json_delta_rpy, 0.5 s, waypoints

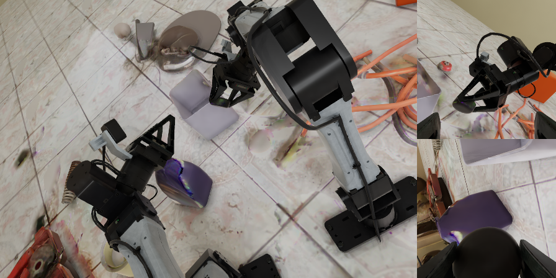R 360 -19 172, 12 83 -54, -5 -54 -84, 49. L 260 99 293, 71 -70 -5, -59 -63 50, 73. Camera -225 -83 708, 67 18 -72, -29 -83 -48

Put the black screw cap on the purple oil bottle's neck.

{"right": {"position": {"x": -36.2, "y": 35.3, "z": 82.7}, "rotation": {"roll": 12.2, "pitch": 14.5, "yaw": -0.1}, "grip": 0.21}, "left": {"position": {"x": 1.8, "y": -7.1, "z": 3.9}, "rotation": {"roll": 0.5, "pitch": -3.7, "yaw": -1.1}, "grip": 0.74}}
